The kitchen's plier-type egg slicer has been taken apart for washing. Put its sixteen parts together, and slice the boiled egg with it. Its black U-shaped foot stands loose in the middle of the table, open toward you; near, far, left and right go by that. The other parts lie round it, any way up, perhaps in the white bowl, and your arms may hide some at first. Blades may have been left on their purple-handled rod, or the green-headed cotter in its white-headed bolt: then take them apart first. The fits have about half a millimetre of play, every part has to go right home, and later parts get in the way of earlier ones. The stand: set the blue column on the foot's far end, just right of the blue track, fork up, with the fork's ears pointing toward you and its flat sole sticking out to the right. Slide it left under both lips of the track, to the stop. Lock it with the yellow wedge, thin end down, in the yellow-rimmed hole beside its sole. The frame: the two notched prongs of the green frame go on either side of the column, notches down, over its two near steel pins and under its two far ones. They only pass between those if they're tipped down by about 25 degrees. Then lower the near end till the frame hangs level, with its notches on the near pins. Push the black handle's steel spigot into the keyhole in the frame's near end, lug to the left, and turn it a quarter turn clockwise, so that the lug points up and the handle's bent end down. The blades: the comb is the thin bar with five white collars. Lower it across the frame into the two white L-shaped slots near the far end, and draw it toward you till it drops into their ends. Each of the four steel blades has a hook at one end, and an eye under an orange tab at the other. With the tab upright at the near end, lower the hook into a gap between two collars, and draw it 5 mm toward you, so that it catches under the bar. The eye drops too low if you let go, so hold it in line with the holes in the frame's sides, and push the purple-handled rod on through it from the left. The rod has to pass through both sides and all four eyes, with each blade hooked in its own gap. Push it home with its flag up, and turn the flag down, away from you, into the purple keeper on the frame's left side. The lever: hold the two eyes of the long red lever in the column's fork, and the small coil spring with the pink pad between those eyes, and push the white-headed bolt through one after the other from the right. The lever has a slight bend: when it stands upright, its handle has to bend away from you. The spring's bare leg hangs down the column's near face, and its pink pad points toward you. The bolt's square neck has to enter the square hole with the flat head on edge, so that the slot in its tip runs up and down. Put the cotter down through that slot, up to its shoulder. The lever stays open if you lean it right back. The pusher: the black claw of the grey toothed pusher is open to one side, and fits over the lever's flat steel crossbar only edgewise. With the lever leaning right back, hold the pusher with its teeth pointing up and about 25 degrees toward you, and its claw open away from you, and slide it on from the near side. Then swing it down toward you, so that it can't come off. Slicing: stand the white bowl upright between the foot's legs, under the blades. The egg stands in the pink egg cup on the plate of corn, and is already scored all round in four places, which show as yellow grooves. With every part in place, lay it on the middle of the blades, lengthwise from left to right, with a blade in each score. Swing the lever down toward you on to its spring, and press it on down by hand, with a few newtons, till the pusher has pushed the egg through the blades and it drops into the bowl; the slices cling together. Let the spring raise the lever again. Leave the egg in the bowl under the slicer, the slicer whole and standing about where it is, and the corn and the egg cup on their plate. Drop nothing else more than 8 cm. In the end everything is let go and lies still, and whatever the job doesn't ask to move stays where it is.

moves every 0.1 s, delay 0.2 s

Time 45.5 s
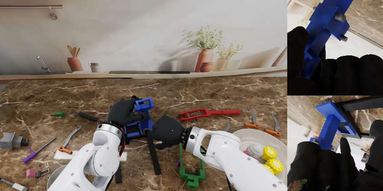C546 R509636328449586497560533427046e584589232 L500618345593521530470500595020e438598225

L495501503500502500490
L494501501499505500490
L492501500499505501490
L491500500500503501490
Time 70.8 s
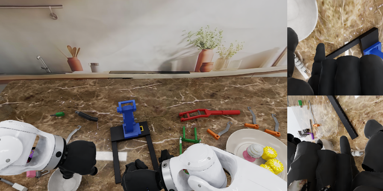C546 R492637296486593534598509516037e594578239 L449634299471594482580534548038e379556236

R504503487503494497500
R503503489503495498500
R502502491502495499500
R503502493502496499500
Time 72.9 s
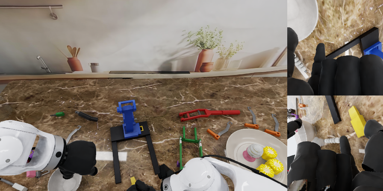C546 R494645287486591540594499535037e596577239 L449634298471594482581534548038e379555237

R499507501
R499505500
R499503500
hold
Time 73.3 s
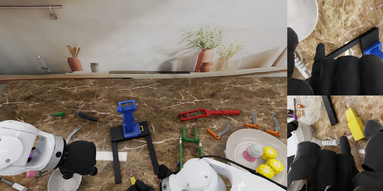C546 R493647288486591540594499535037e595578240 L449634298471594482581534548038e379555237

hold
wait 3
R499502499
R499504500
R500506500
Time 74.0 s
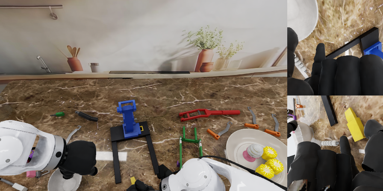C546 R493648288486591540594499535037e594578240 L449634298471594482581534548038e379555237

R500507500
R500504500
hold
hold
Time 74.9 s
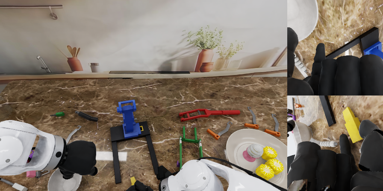C546 R493650287485591540594500535025e594579240 L449634298471594482581534548038e379555237

R501502499500501500479
R501501499499500500486
R501501499499500500486
R502501500500500499486
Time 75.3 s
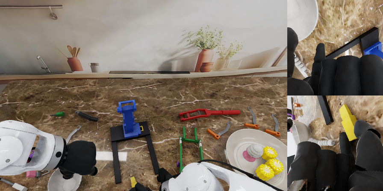C546 R493651287485591540594500535018e594579239 L449634298471594482581534548038e379555237

R502501500
R501501500
hold
R502501500
R502501501
R501501501
hold
R502501500
R502501500
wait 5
R501486500
R502470500500501500490
R506454503500505504490
R513448503500508505490
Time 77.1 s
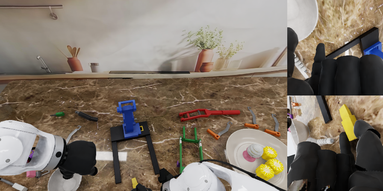C546 R494648286487591539594499534018e596577238 L449634298471594482581534548038e379555237

R520447502500511505490
R521445502499513506490
R523447504499514507490
R522449507499515507490
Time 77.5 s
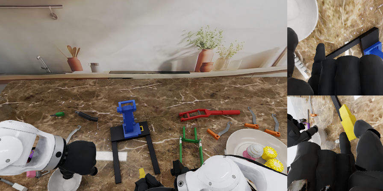C546 R501629287487591539598505521018e605570233 L449634298471594482581534548038e379555237

R517460510498517508490
R511469513497517509490
R506481515496516510490
R502488519496516510490
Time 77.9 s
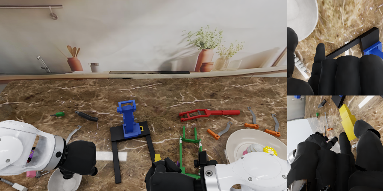C546 R510611291487591539599515497018e614562225 L449634298471594482581534548038e379555237

R501493519494515510490
R500493520494515511490
R501493521494515512490
R501493519493514512490
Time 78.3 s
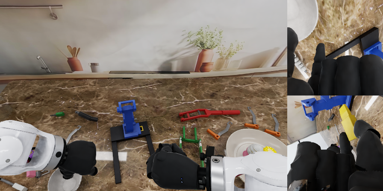C546 R511607298483592535593527474018e613563223 L449634298471594482581534548038e379555237

R501494520491513512490
R501493520491513513490
R501493521491512513490
R501494520490511512490
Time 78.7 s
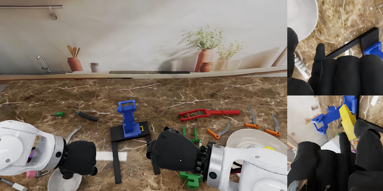C546 R512605305474592528580537453018e611567222 L449634298471594482581534548038e379555237

R502493520489511512490
R502493520489510513490
R502493520489509513490
R502493520488509513490
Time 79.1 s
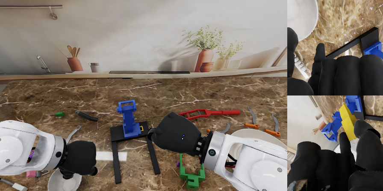C546 R512603312462591518565540435018e607572223 L449634298471594482581534548039e379555237

R502492520488508513490
R502492520488508513490
R502493520488507513490
R501494519487507513490
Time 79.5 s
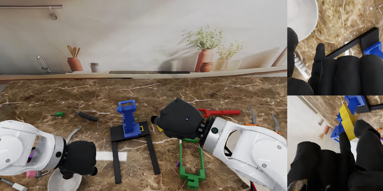C546 R513602319447585507549537421018e603576225 L449634298471594482581534548039e379555237

R499500521487506512490
R496504522487506513490
R492513523486506513490
R488519524486505513490
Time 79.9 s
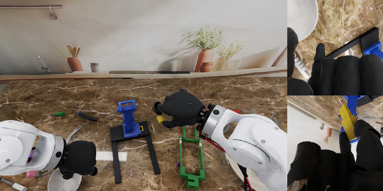C546 R512602326433574496536528411018e598580229 L449634298471594482581534548039e379555237

R485524523487504511490
R485526522489504510490
R487523519491503509490
R487524518491503508490
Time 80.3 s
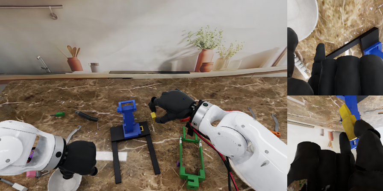C546 R508610335422561488527516405018e588585235 L449634298471594482581534548039e379555237

R486524518491503508490
R485523517492502508490
R489516513494502506490
R493514510496502504490
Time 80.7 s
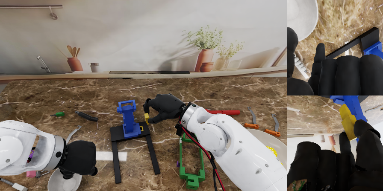C546 R502621341415550483523506403018e579587241 L449634298471594482581534548039e379555237

R495513508497501503490
R496512506498501503490
R496509506499501502490
R496507504499501502490
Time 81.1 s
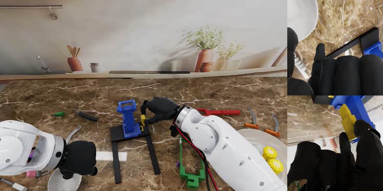C546 R500628344412544482521501402018e573587245 L449634298471594482581534548039e379555237

R497505503
R499505502
R499505502
R499505502
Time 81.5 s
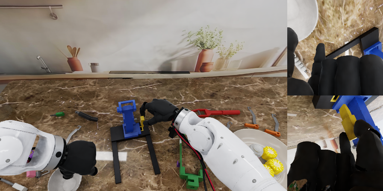C546 R499631345411543482521501402018e570587246 L449634298471594482581534548039e379555237

R498504501
R499501501
R498498501
R498498502
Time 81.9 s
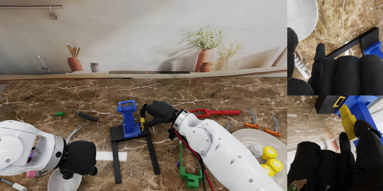C546 R499634345411543482521501402018e569587247 L449634298471594482581534548039e379555237

R499498502
R499498502
R499497502
R499497501
R498497501
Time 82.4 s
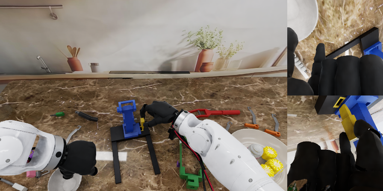C546 R499634345411543482521501402018e569587247 L449634298471594482581534548039e379555237

R499498501
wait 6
R498502502
R497505502
R497506502
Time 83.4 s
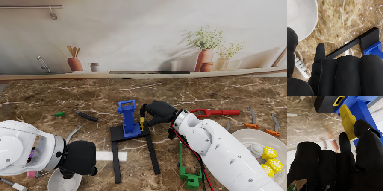C546 R499633346411542482520501402018e569587247 L449634298471594482581534548039e379555237

R498503501
hold
hold
hold
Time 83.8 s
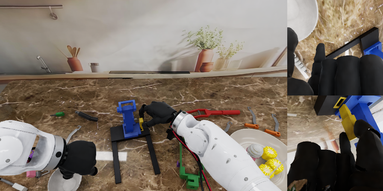C546 R498635346411542482520501402018e567587248 L449634298471594482581534548039e379555237

R500503501
R500506501
R500505500
R500505500
R500506500
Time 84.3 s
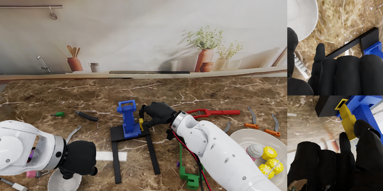C546 R498636346411542482520501402018e567587249 L449634298471594482581534548039e379555237

R500505500
R500505500
R500506500
R500505500
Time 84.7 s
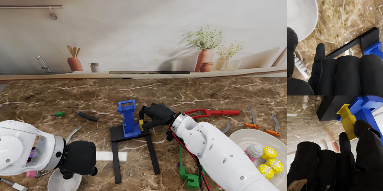C546 R498638346411542482520501402018e566587249 L449634298471594482581534548039e379555237

R501505500
R501506501
R501506501
R501503500
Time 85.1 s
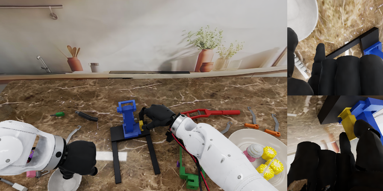C546 R498640346411542482520501402018e565586250 L449634298471594482581534548039e379555237

hold
hold
hold
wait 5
R501502500
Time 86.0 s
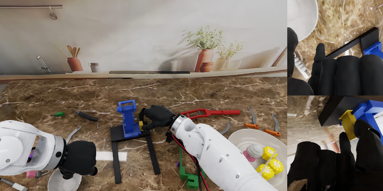C546 R498641346411542482520501402018e564586251 L449634298471594482581534548039e379555237

R501502500
R501503500
R501504500
R501504500
R500503500
R500500500500500500490
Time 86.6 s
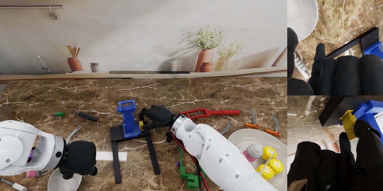C546 R498641347411541482520502402018e564586251 L449634298471594482581534548039e379555237

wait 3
R500500500500500500514
R500500500500500500510
R500500500500500500506
hold
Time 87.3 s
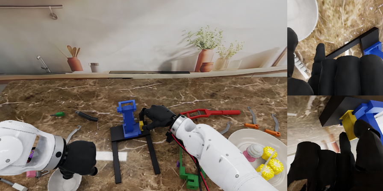C546 R498641347411542482520502402019e564586251 L449634298471594482581534548039e379555237

hold
hold
R502502501500500500509
R506505501500500500509
R509496503500500500505
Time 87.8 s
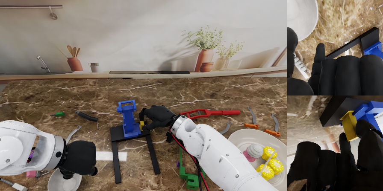C546 R498641347411542482520502402023e564586251 L449634298471594482581534548039e379555237

R510486503
R515476505
R518474504
R512483503
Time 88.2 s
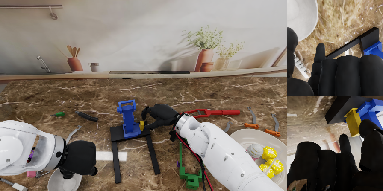C546 R502639347411542482520501402028e566586251 L449634298471594482581534548039e379555237

R503494501
hold
hold
hold
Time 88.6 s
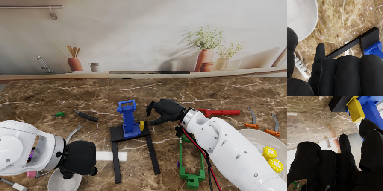C546 R506634348411542482520502402028e571586249 L449634298471594482581534548039e379555237

R507501495505495496500 L501500500500500500477
R515502489510490491500 L502501500500501500477
R522501488511489488505 L502501500500501500491
R520499489512489488505
R519499488512488489500
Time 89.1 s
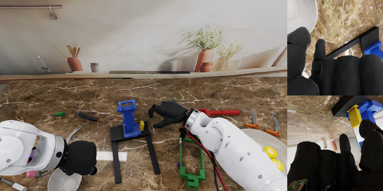C546 R510635345417551479529508405029e575585248 L449634298471594482581534548016e379555237

R519500488512488489500
R519500488512489489500
R518500488512488489500
R519501487511488489506
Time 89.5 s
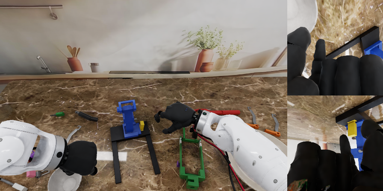C546 R518636340430568476546517413032e583582247 L450634298471594482581534548016e379555237

R519500488511489489506
R519500488512488489500
R519500488512488489500e521484499
R519500488512489489500e522483498
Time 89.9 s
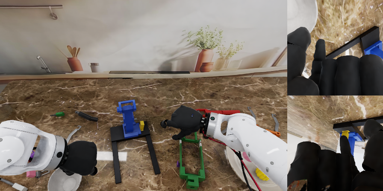C546 R526637334447582478563522426036e590578246 L450634298470594482581534548016e379555237

R519501487512488488500
R518501486511488488505
R519500487511488489505
R519500488512488489500
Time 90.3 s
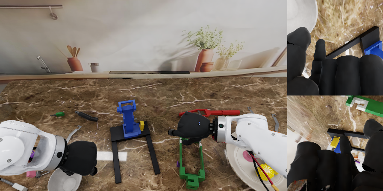C546 R534638329464592486578521441038e598572244 L450634298470594482581534548016e379555237

R519500488512489489500
R518500487512489489500
R518500486511488489500
R510499492506493494500
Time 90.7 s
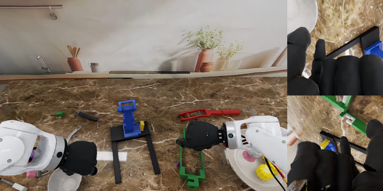C546 R542638324482598498589516458040e604567241 L450634298470594482581534548016e379555237

R509499494506494495500
R511500493508493493500
R512500492507493493500
R506499495504496496500 Le499495502
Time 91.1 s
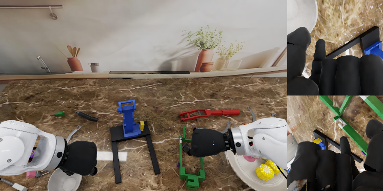C546 R547639320492599508595510470040e608563239 L450634298470594482581534548017e379555237

R505500496503496497500 Le499495502
R506500496504496497500
R507500496504496496500
R506500496503496496500
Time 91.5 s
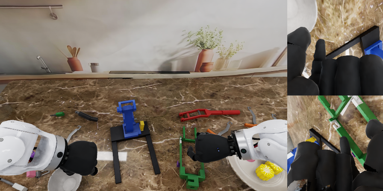C546 R550639318498599514597505477040e610561237 L450634298470594483581534547017e379554238

R505500495503496497500
R506499496504497497500
R504499497503498498500
R501500498
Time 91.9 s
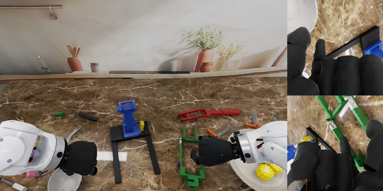C546 R552639317502598519598501483040e612559236 L450634298470594482581534548017e379554238

hold
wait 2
L498509498
L496517497
L495519496
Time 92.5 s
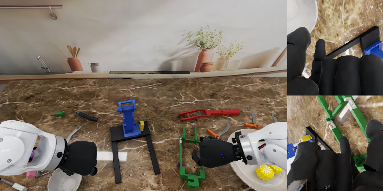C546 R553639316503598521599500484040e612558235 L449634299471594483581534548017e379554238

L497513497
L498510498
L499510498
L499510498
